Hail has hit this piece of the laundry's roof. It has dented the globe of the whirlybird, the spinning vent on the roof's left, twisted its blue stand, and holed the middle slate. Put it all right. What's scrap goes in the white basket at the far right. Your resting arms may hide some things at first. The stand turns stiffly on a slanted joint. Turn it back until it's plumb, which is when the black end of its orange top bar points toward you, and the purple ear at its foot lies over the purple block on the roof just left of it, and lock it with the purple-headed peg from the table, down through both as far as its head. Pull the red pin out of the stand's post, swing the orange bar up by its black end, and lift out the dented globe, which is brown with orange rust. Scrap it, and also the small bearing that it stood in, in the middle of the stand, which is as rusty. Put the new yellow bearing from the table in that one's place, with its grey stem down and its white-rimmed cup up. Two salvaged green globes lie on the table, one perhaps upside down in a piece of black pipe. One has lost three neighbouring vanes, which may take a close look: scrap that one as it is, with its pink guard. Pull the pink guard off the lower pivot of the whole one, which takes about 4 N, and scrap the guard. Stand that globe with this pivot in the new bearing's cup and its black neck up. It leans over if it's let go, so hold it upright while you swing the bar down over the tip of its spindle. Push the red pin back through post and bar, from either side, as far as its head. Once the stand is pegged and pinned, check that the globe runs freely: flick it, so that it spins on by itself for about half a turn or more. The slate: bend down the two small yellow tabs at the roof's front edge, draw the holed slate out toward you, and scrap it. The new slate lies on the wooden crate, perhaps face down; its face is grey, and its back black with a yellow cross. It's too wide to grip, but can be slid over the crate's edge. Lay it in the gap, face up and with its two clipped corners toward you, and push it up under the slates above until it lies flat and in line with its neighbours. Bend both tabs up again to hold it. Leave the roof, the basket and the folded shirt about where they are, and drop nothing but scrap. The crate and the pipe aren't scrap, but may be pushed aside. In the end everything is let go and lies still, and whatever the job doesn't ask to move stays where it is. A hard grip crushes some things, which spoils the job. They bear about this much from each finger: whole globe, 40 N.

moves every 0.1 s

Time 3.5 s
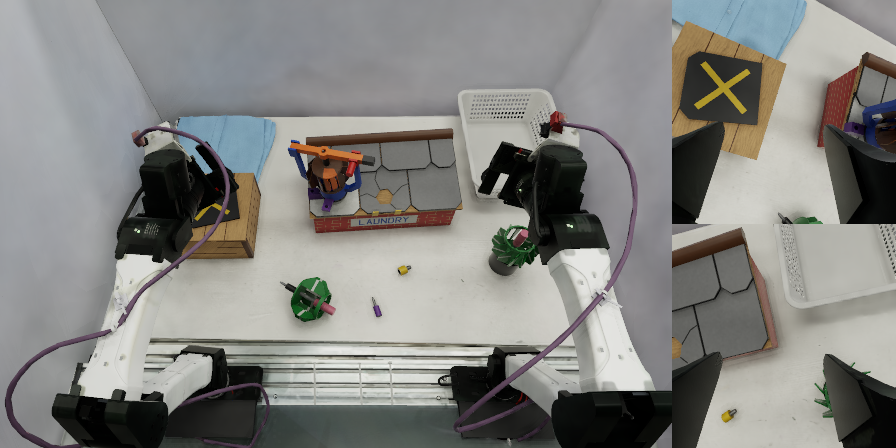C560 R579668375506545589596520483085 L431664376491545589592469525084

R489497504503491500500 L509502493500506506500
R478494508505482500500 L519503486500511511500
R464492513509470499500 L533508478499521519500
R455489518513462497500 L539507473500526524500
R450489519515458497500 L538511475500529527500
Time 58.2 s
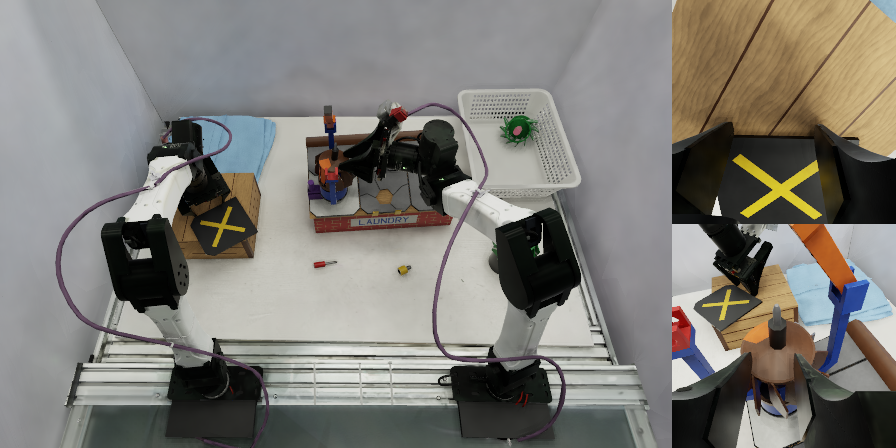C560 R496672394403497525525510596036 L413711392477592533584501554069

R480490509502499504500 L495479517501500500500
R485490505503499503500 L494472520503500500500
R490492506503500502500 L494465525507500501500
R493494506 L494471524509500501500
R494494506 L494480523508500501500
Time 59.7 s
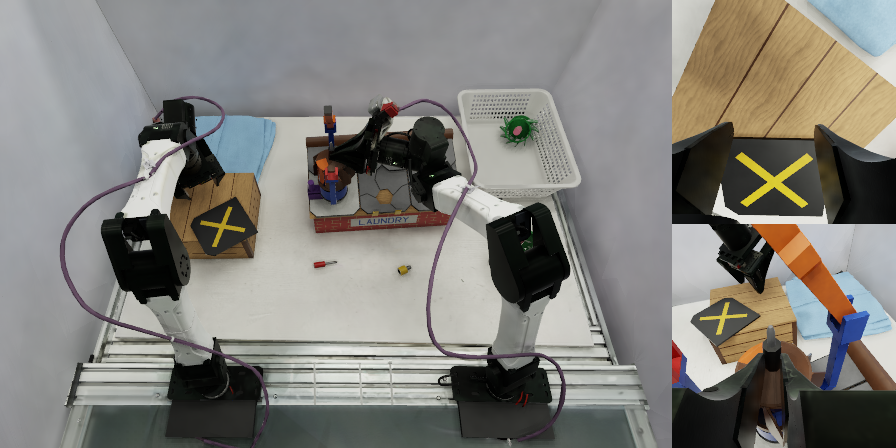C560 R492670396403493525524509597014 L411702398476590536584500555069

L502501499
L502501498
L502501498
L502501498
R498494499502500496490 L502501498
R497489497504500493490 L502501498
R495479495506500492490 L502501498
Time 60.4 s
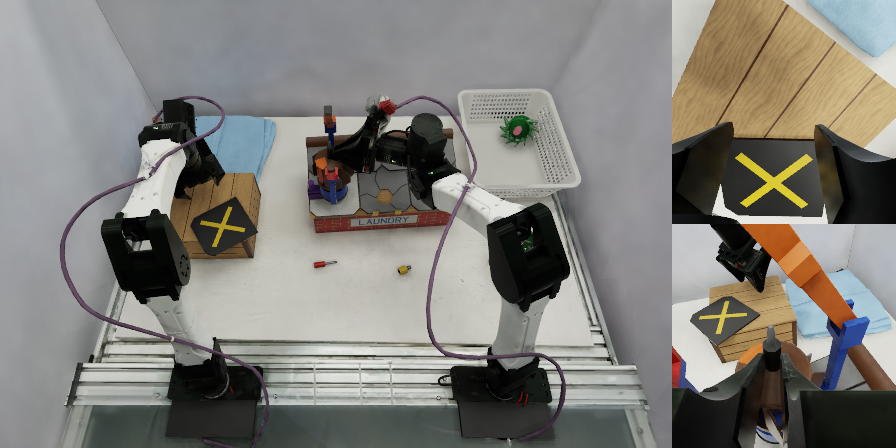C560 R491669397403495525524509597014 L411702398476590536584500555069

R495471492508500493490 L501501498
R498473492507500495490 L501501498
R501476492506500497490 L501501498
R504481492505500498490 L501501498
R506484494504501499490 L501501498
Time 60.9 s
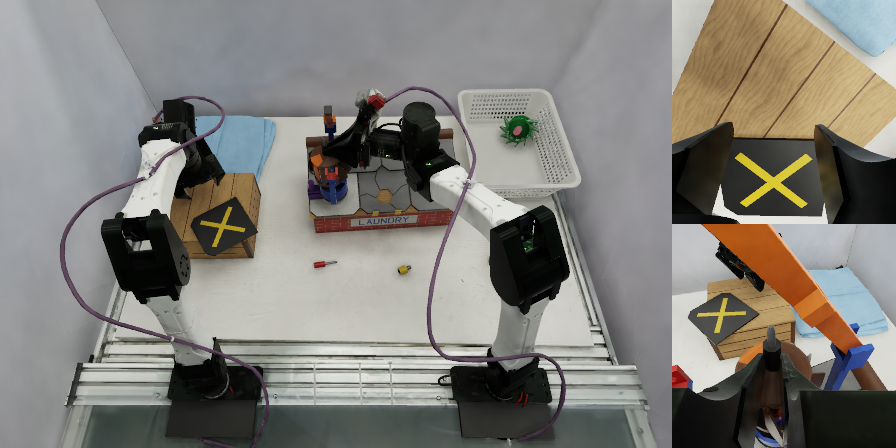C560 R488666396403501524524505597014 L411702399477590536584500555069

R505484494505500500490 L501501498
R505481493505500501490 L501501498
R504481493505500501490
R504486495504500501490
R502495498
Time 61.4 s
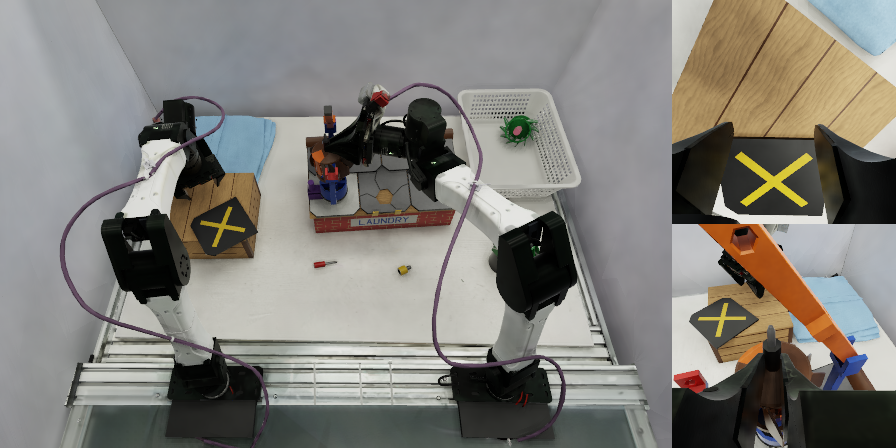C560 R490661394403499524524500597014 L411702398477590536584500555069

R500504501
R499509502
R499509502
R499509502
R499509502
R499509502
R499508502
R500508502
R500508502
R500508502
R500506502
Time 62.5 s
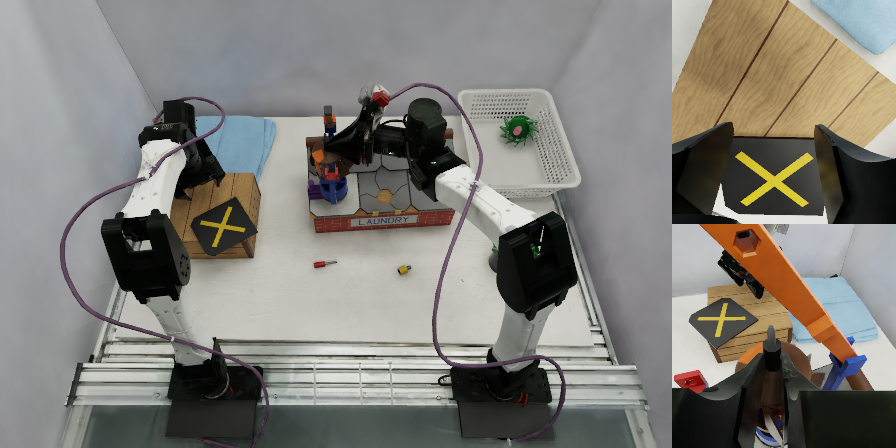C560 R490660394403499524524500597014 L411703398477591536584500555069

R500504501
hold
hold
hold
R515498499499499500490
R529495498499498500490
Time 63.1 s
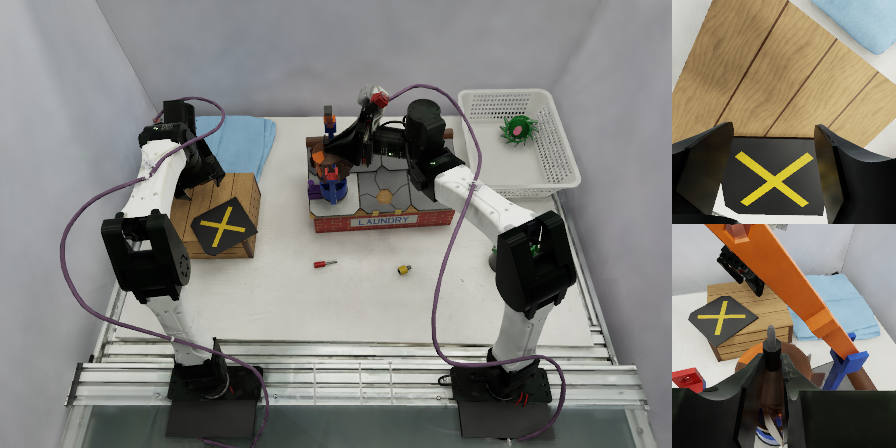C560 R490663395403500524524501597014 L411703398477591536584500555069

R546490501497498499490
R558479503497499499490
R568466508495501499490
R572457511493501499490
R575456518493504500490
